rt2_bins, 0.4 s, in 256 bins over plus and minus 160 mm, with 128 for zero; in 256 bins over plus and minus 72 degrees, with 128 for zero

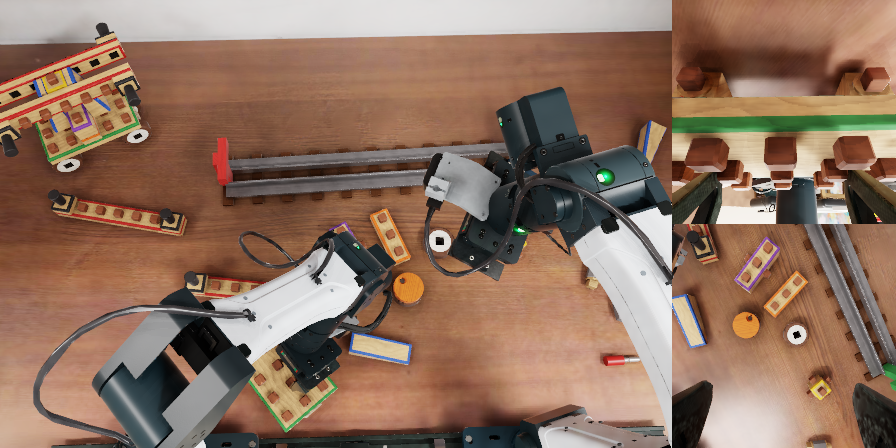R 276 -140 245, 23 26 -94, 89 -44 10, 89. L 130 111 84, -30 42 -86, -79 -62 -3, 77. Camera 31 29 898, 35 0 -94, -3 -100 -1

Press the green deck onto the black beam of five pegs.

0 128 128 128 128 128 128 15 129 127 123 126 127 128 158
